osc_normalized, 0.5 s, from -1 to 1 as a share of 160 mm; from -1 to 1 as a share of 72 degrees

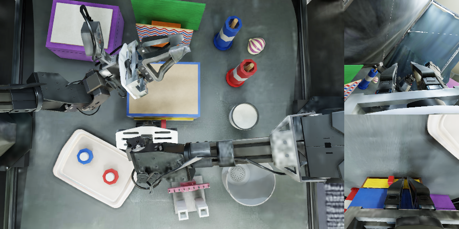R 22 44 22, 34 -1 -94, 0 100 -1, 5. L 161 -30 277, 40 -85 35, -74 -8 67, 40. Camera -5 -1 700, 8 -3 -100, 0 -100 3

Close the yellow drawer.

[-0.140, -0.003, 0.145, 0.000, 0.000, 0.000, 0.89, 0.000, 0.000, 0.000, 0.000, 0.000, 0.000, -0.29]
